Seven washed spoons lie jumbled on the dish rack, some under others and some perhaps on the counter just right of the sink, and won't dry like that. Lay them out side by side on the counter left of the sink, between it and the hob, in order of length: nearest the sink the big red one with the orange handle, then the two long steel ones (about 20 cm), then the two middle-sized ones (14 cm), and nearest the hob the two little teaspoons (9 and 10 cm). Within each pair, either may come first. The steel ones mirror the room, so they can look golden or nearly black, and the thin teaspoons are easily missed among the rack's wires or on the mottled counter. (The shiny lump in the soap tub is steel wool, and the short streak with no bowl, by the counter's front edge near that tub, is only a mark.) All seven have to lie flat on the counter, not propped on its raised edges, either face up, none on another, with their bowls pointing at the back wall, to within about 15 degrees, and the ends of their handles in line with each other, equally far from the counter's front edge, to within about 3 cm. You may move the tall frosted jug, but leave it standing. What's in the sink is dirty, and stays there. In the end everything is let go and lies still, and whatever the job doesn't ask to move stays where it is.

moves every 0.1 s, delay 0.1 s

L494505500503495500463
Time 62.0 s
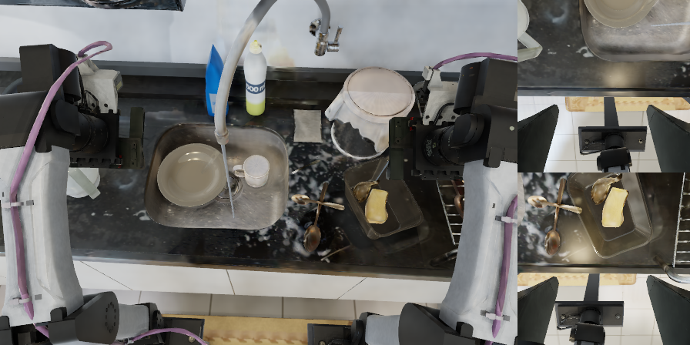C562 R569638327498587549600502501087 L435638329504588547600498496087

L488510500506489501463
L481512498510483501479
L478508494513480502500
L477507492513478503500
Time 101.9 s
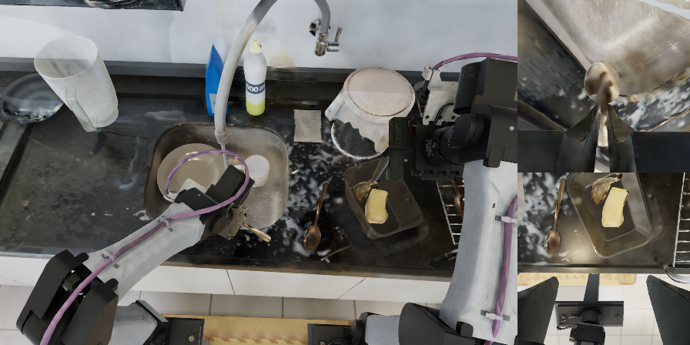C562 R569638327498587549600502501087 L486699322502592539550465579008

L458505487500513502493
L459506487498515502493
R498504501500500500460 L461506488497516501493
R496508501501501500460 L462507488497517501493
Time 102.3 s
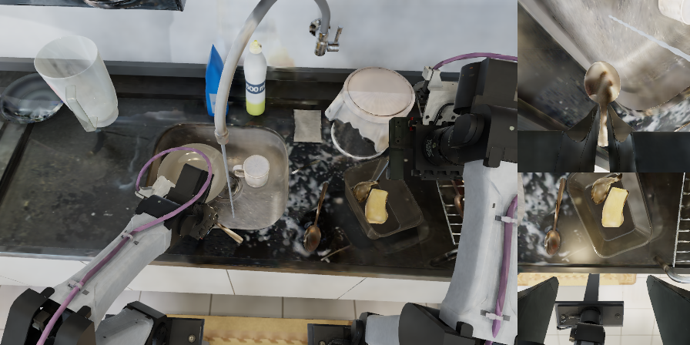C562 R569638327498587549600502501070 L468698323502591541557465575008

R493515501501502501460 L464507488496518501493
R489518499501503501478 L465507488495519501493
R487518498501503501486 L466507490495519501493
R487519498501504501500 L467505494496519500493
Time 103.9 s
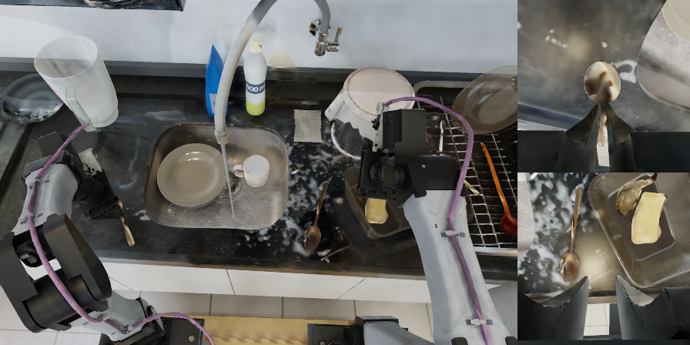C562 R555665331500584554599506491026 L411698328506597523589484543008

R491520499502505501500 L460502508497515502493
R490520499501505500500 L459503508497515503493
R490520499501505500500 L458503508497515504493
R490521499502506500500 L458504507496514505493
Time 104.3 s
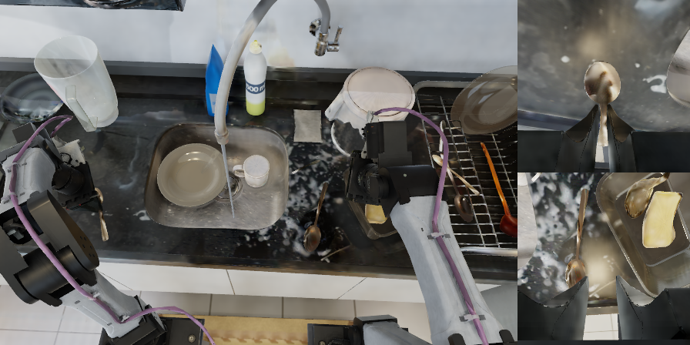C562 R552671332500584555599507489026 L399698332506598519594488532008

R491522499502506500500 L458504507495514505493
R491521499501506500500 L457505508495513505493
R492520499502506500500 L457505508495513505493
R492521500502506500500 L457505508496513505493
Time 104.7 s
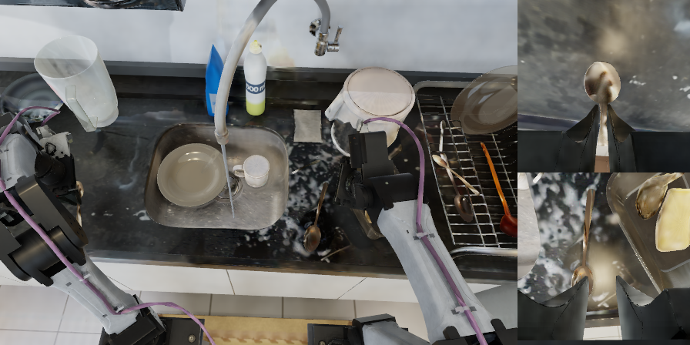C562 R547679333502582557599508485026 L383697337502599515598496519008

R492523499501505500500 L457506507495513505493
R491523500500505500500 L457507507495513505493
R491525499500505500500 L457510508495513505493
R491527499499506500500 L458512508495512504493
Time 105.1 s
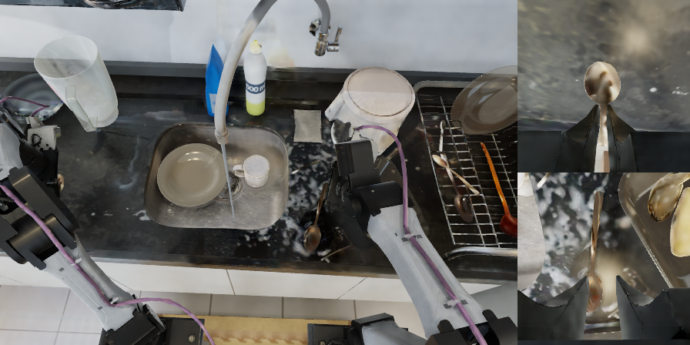C562 R544685334502580560598510483026 L369697341496599511600503507008

R496521497499505499500 L472511504496509502493
R496519498499505499500 L480520500495507500493
R496519500500504499500 L486525498494506498493
R495519499499504499500 L489527499494504497493
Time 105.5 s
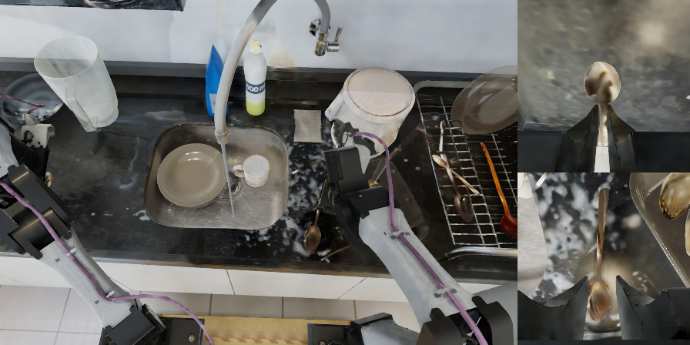C562 R541690335503580560597511480026 L361700343494600508600506498008

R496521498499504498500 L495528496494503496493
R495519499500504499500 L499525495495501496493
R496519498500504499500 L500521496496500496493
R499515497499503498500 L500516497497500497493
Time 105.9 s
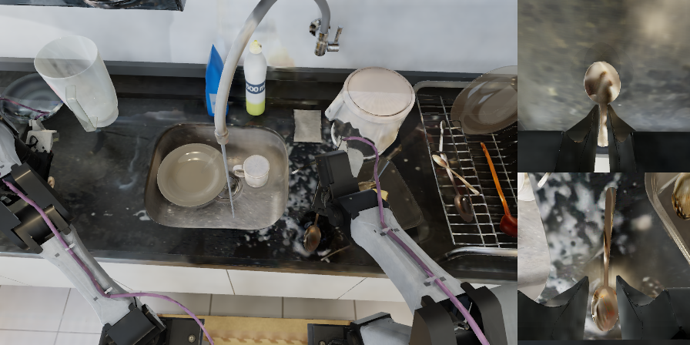C562 R539694336504579561597512478026 L359707343497600503600503496008

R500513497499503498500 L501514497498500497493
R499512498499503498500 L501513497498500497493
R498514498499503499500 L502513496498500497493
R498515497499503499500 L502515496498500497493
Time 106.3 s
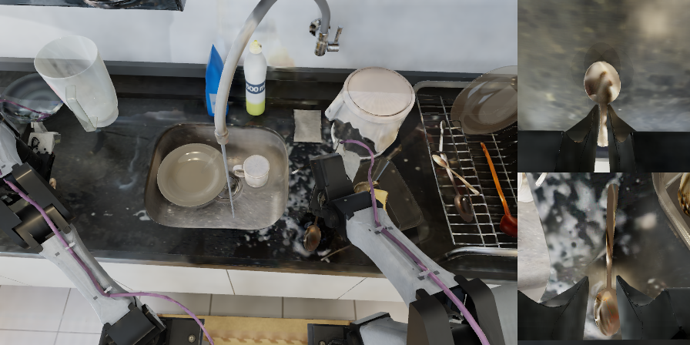C562 R538697336505579561596512476026 L359708343497600502600503495008

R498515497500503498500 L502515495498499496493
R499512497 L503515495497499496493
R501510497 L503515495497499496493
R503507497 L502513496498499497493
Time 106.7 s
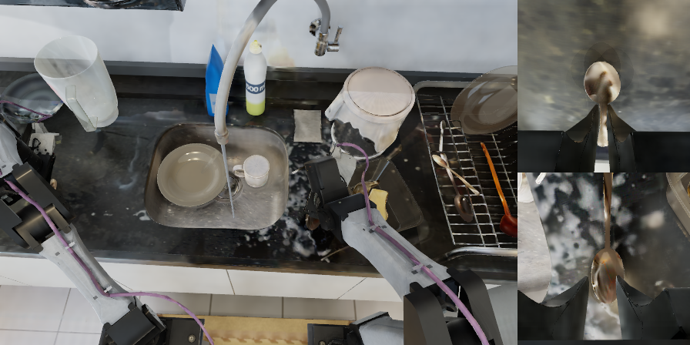C562 R537699336506579561596512475026 L360709343498600501600502495008

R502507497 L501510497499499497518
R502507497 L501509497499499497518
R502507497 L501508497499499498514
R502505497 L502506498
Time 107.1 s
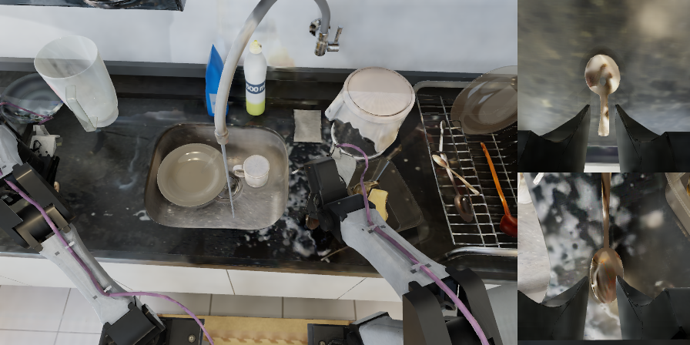C562 R537700336507579561596511475026 L359711342499600500600501496024

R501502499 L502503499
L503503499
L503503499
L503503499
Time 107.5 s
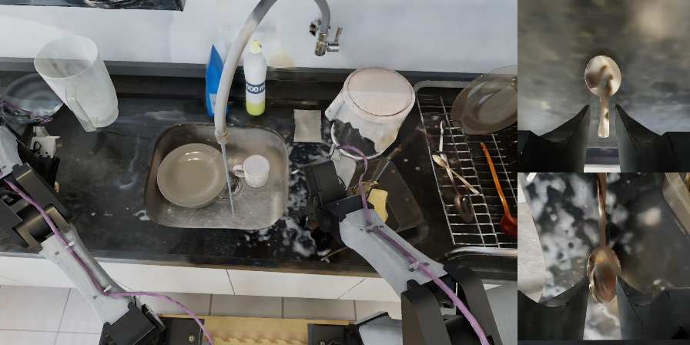C562 R537700335508579561596510474026 L359711342499600500600501496024

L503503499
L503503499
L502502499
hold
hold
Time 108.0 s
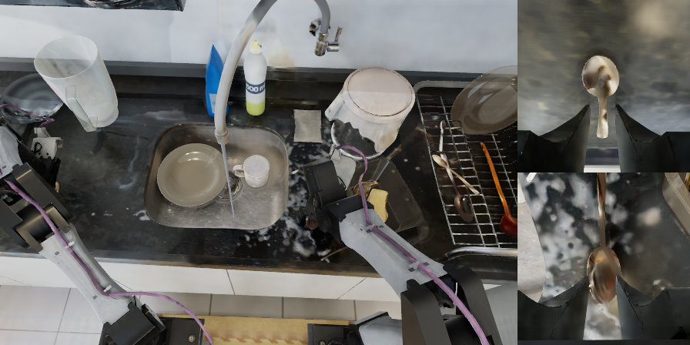C562 R537700335508579561596510474026 L360712341500600499600500496024

hold
R501501509498499497500
R501501518497497494500
R501498530496496491500
R502491539498495489500
R503496535498496489500
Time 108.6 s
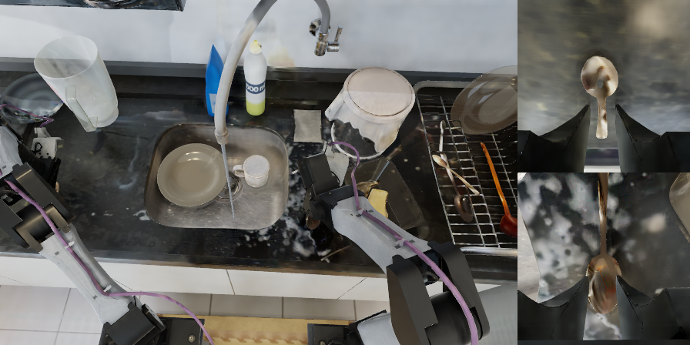C562 R536704341512583555597501477026 L360712341500600499600500496024

R506505526496497490500
R508511514494498492500
R507512508495499494500
R507508506496499496500
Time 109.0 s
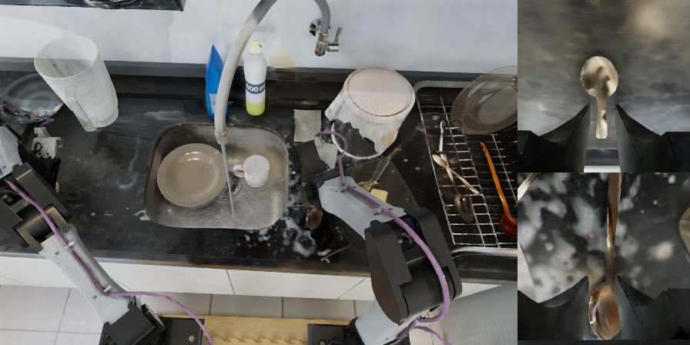C562 R537710344518586548598491480026 L360712341500600499600500496024

R506507506497500497500
R507510503496500497500
R507512500495500497500
R507513499495500497500
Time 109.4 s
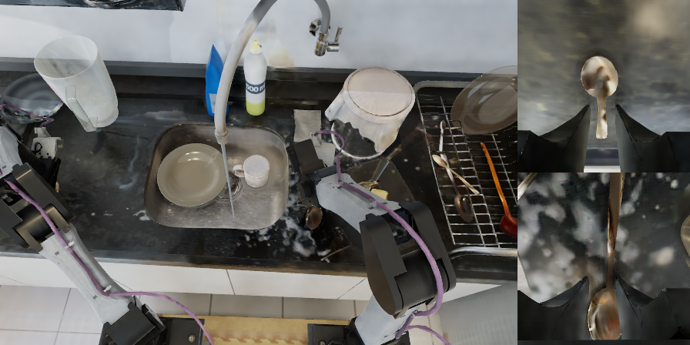C562 R537710346519585549598490481026 L360712341500600499600500496024

R507514497494501498500
R507514496494501498500
R507514496494500498500
R507514495494500498474
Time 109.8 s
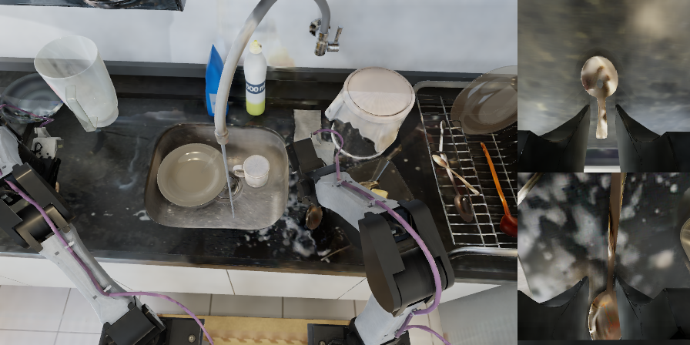C562 R537710346519585549597489481026 L360712341500600499600500496024

R507514495494500498474
R508513494494500498490
R508513494495501498494
R508513494495501498494
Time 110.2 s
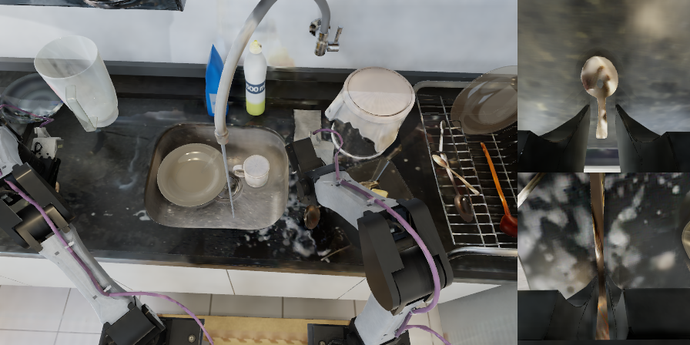C562 R537710346519585549598489481007 L360712341500600499600500496024

R508513494495501498494
R507505496497501499494
R506498499499501500494
R505489501502501501494
R504479503505500502494
R503471505507500503494
R502463507510501504494
R501463508511501505494
R502468507509500504494
R503477505506500503494
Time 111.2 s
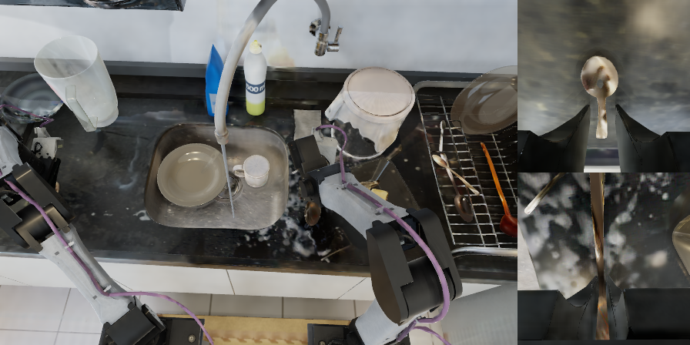C562 R537704347517582554598493480007 L360712341500600499600500496024

R503482504505500502494
R503484503504500502494
R502484503504500502494
R502484503504500502494
R502484503504500502494
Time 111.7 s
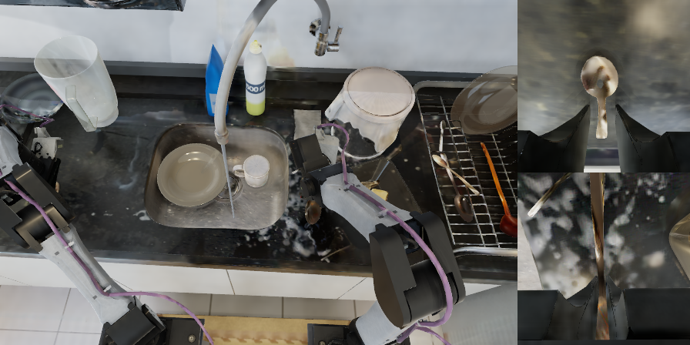C562 R537703348517582554598493480007 L360712341500600499600500496024

R502486503504500502494
R501492501
R500497500
hold
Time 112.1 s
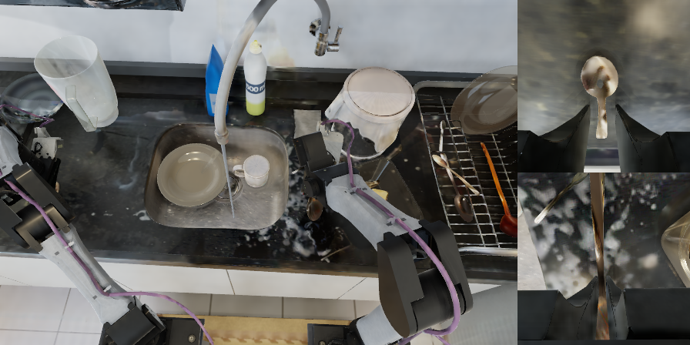C562 R538699348516580558598495479007 L360712341500600499600500496024

hold
hold
R494500496500493499494
R489500492500487498494
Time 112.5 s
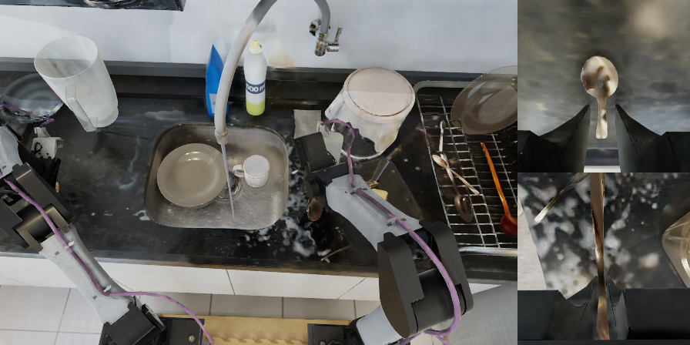C562 R538700348516581557598495480007 L360712341500600499600500496024

R483498489500480498494
R478496488501475498494
R474496486501472497494
R473497485500470497494
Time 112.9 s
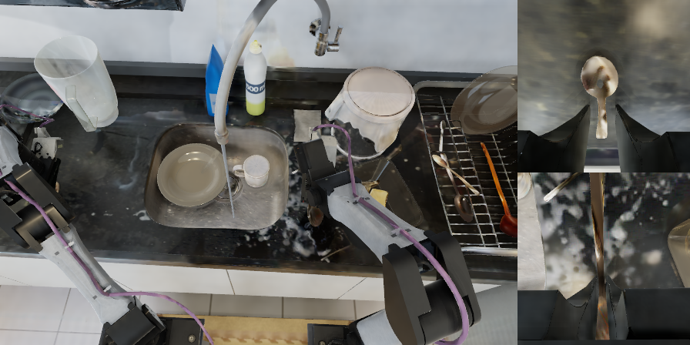C562 R534699344506580560600493500007 L360712341500600499600500496024

R473499485500470496494
R473498485501470497494
R473498484501470497494
R473498484502470497494
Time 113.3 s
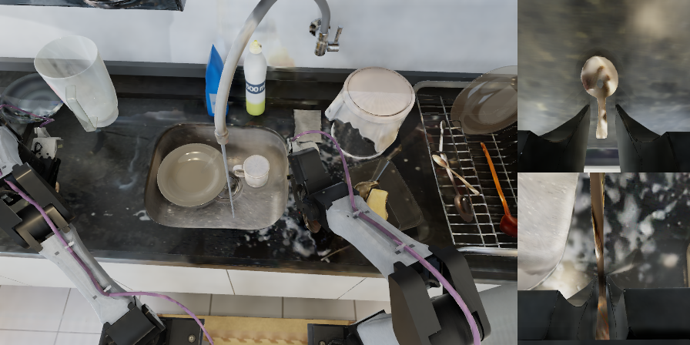C562 R528699339492580559596490528007 L360712341500600499600500496024

R473498485502470498494
R473498484502470498494
R473498484502470498494
R472498483502469498494
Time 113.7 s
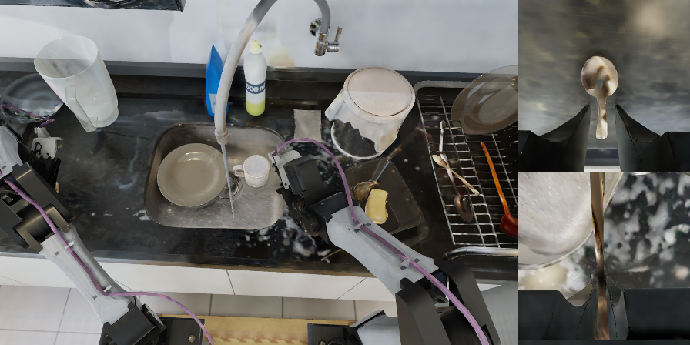C562 R522698334478580556584487553007 L360712341500600499600500496024

R472498483503469498494
R471498483503469499494
R471498483503469499494
R472498482503469499494
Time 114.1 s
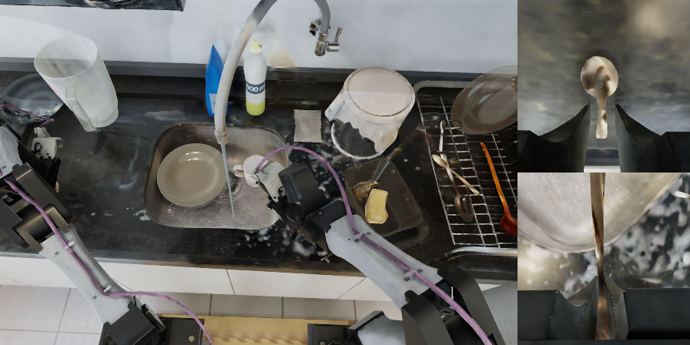C562 R515698330465580549565483574007 L360712341500600499600500496024

R472498482503469499494
R472498481503469500494
R472498480503469500494
R472499478502469500494
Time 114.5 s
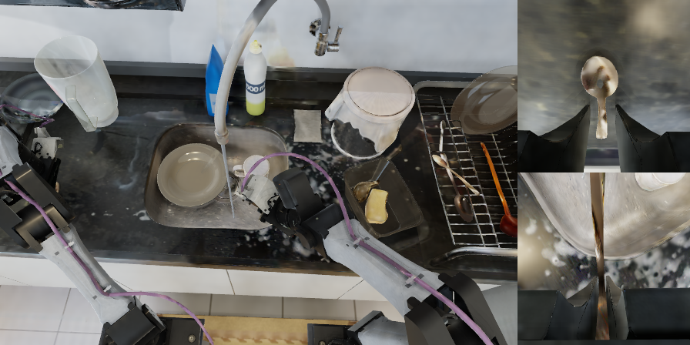C562 R509697325453579540542480589007 L360712341500600499600500496024

R473501477502469500494
R473503477501469500494
R479513479498474498494
R484520481495480497494
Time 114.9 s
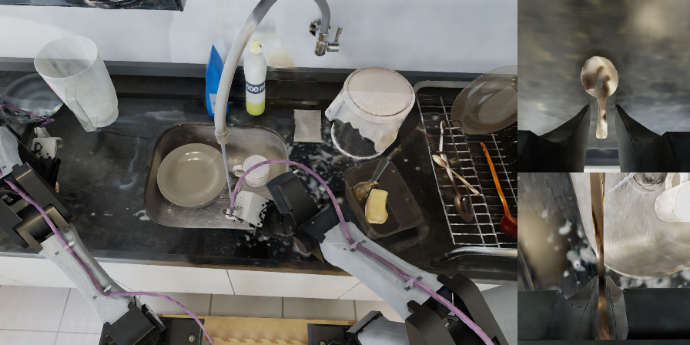C562 R503697320445579528516478596007 L360712341500600499600500496024

R488525484493485496494
R490520487494489497494
R492517489494492497494
R493515490494494498494
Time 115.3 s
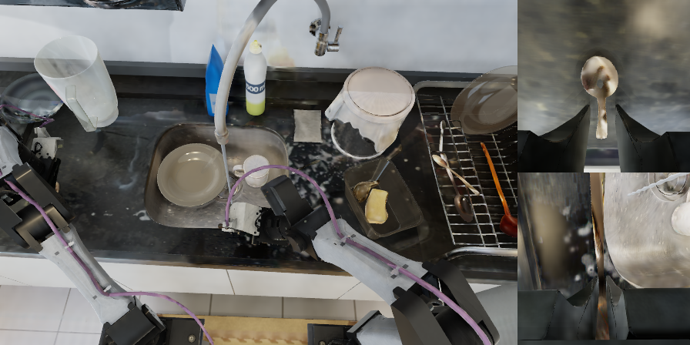C562 R502702318446582519507481598007 L360712341500600499600500496024

R494516491494496498494
R493514492494496498494
R493512492495497498494
R493512493495497498494
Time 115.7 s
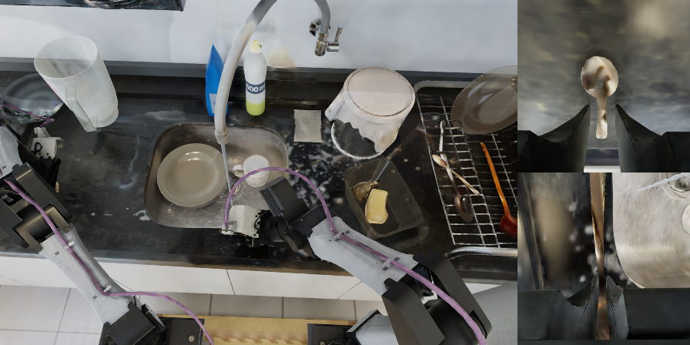C562 R502706317448584515505485599007 L360712341500600499600500496024

R493511493495497499494
R494512493495497498494
R493509494496497499494
R493506495497497500494
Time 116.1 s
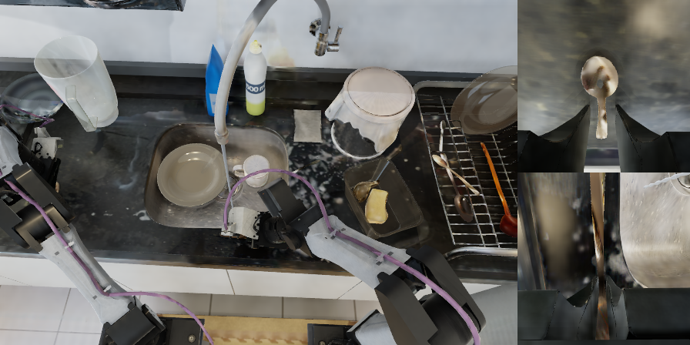C562 R503708316450585513504487599007 L360712341500600499600500496024

R492504495497497500519
R492504495497497500519
R492504495497497500515
R492504495497497500500
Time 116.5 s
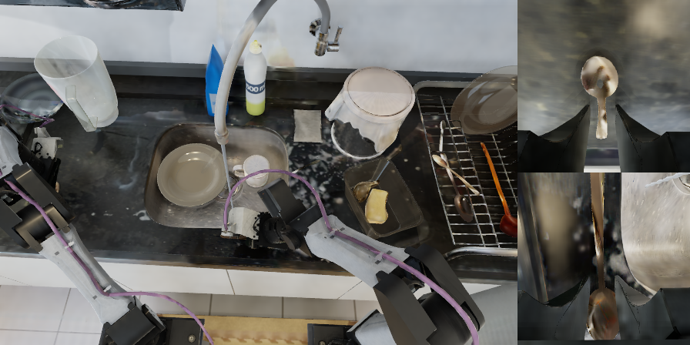C562 R503709316450586512504488599025 L360712341500600499600500496024

R493502497498498501500
R494499500
R495498502
R496498502
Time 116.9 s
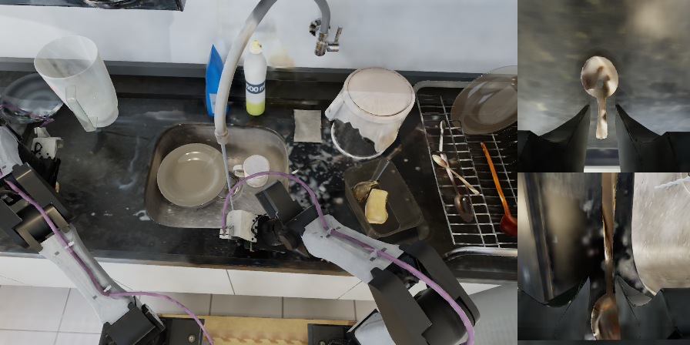C562 R502710314450586509502490600025 L360712341500600499600500496024

R497498502
R499499502
R499499502
hold
R499495502502500501500 L500496501
R499492502502500502500 L499493502501500501500
R497485504504500503500 L497487504503500503500
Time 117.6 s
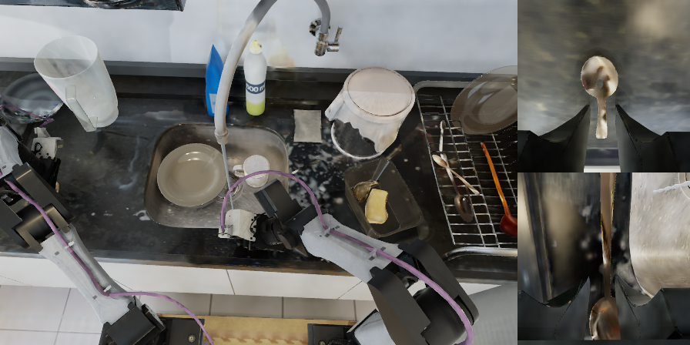C562 R501710315449585509502490599025 L360712341501600499600499496024

R496477505507500505500 L496481505504500504500
R498465508510501508500 L497470505506501505500
R502457509511502509500 L496460506508501507500
R516461510509506507500 L506455501510505508500
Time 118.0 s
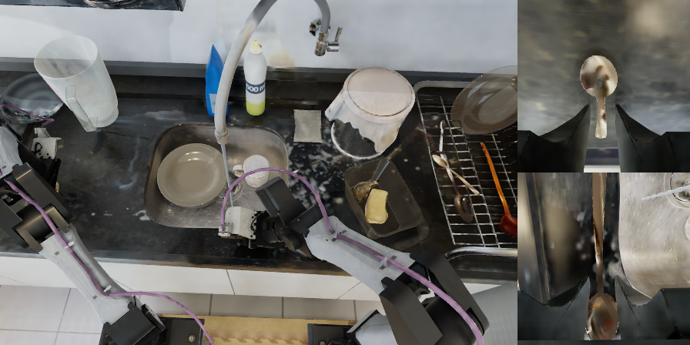C562 R499701317443581516503482598025 L360711341501600499600499496024

R530469509505509504500 L516453498513508509500
R529480509502509502500 L517459498511508507500
R532485507501509501500 L522468497509511504500
R537487507500509500500 L528479496508513503500
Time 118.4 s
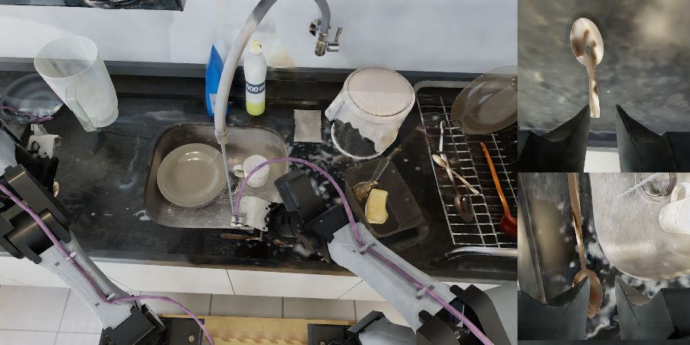C562 R506694319442578523511479597025 L363703338495600507600505493024

R529488506501507500500 L524484498506512502500
R530486507501508500500 L526482500508513502500
R534486507500509500500 L528481501509514503500
R542482511501511501500 L537481497508516502500
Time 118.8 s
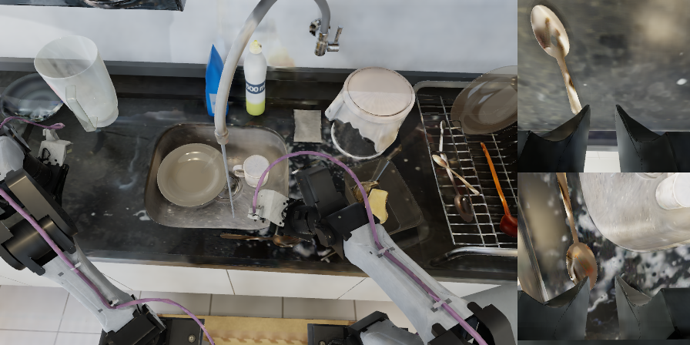C562 R516692320446580526520481596025 L371704334497599511599505485024

R542479512502511501500 L539481499509517503500
R541480510502510501500 L539483500509517503500
R541481510501510501500 L539484500509517502500
R541483509501510501500 L538486500508517502500
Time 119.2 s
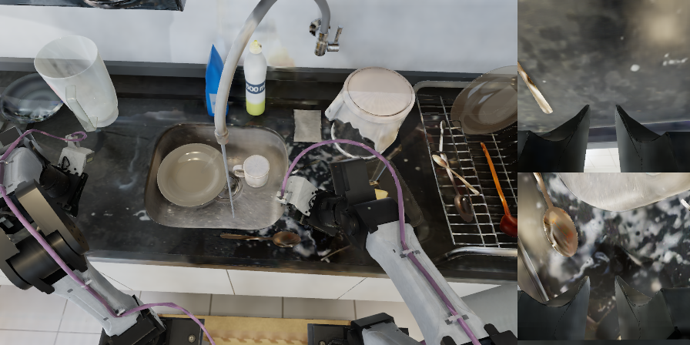C562 R530687323450580532533484593025 L383703330499599515596505472024

R541483509501510501500 L538487501508517502500
R541484508501510500500 L539487501508516502500
R542485509501509500500 L539487501508516502500
R542488509500509500500 L539488501508516502500
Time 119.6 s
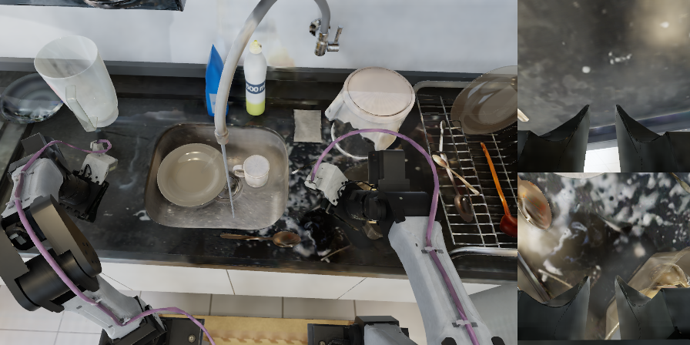C562 R546681326455580539547484587025 L397703327502598519590506457024

R542491508499509500500 L539488502508516502500
R541492507499509500500 L540489501508516502500
R542492507499510500500 L540490501508516501500
R542493507499510500500 L540490501508515501500
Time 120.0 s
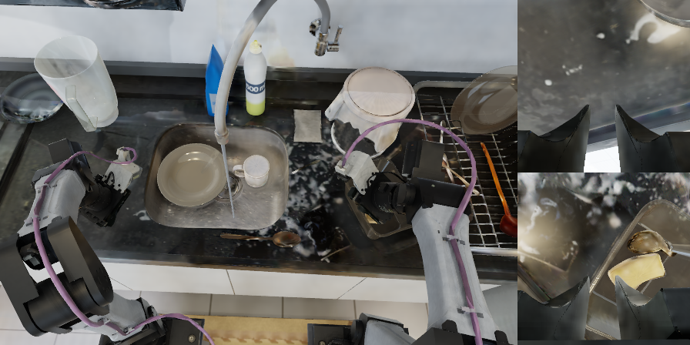C562 R560678328460581543558486581025 L409702324505598522583508445024

R542494506499510501500 L539491501508515501500
R542495506499509501500 L540492501508515501500
R542495506499509501500 L540492500507514500500
R541496506499510501500 L540492500507514500500
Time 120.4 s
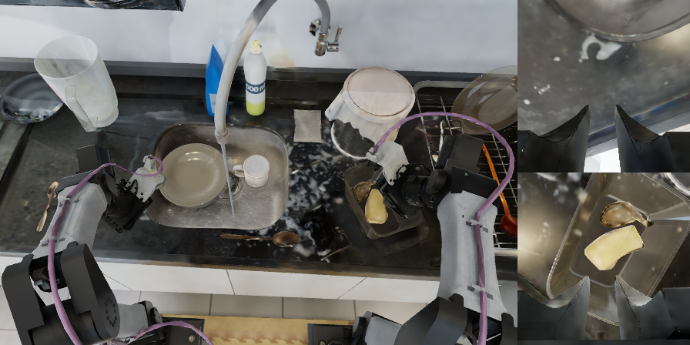C562 R574677331465581546567488573025 L422702323508597524573510433024

R541496505498510501500 L540493500507513499500
R541497504498510501500 L540493499507512499500
R542498505498510501500 L541493499507512499500
R542499504498511501500 L541493499507512498500
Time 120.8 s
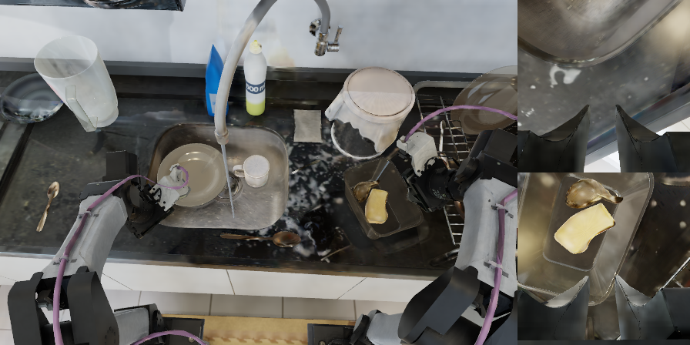C562 R588675334470582549575489565025 L434702321513596525562512423024

R542500504498511502500 L540493499506511498500
R542501503498511502500 L540494498506511498500
R542501503497512502500 L540494498506511498500
R542502503497512502500 L539494497506511498500
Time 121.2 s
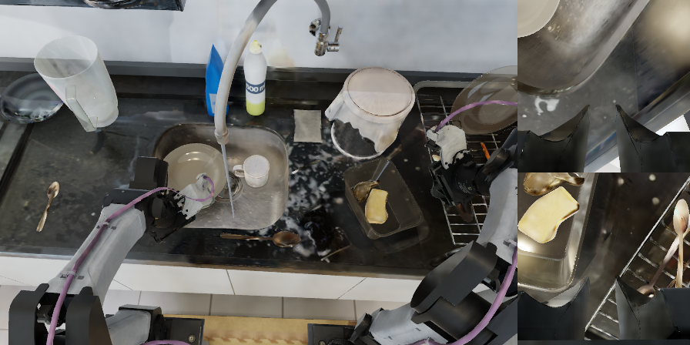C562 R602675337475582551582490556025 L447702319518595525551513415024

R542503503497513502500 L539494498505510499500
R543506501497514503500 L538494498505510499500
R543507500496514503500 L537494499505510499500
R543509500496514503500 L536495500504510498500
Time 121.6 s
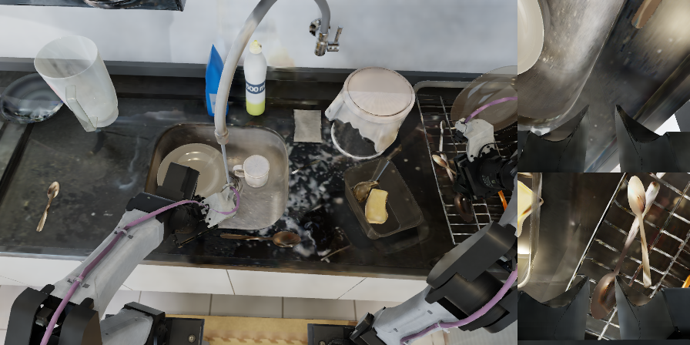C562 R614676339479582553587491548025 L459702318523594525540514409024

R543510500496515502500 L537495500503510498500
R543512499496515502500 L538496502503510498500
R544514498496516502500 L540493505503511498500
R544516499496516502500 L542489509504511497500
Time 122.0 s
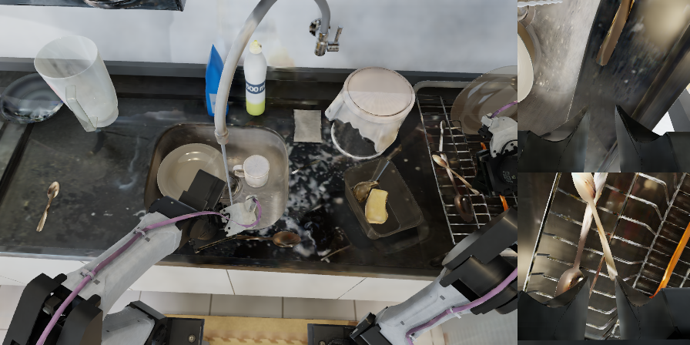C562 R628678342484582555593493537025 L470704315527594520528512405024

R544518499496516502500 L544487511504511496500
R544520499496516502500 L545487512504512495500
R543521499496516502500 L546488511503512495500
R531516495497512502500 L534488509503509495500
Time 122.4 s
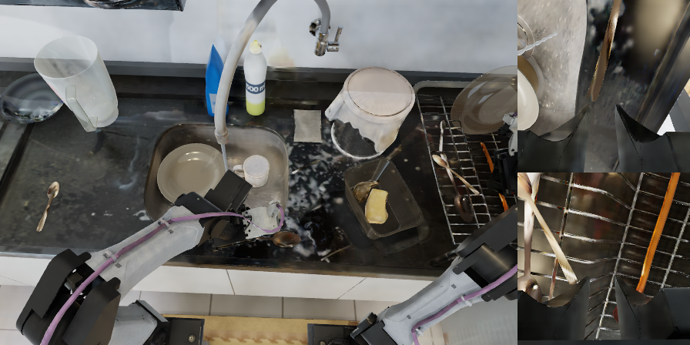C562 R642684345490583555597496524025 L483704316529594515514511402024

R528516495497511501500 L533488508502509494500
R528514496498511501500 L533487509502509494500
R529515497498511501500 L535487508501510494500
R521514492497509501500 L527488506502509495500
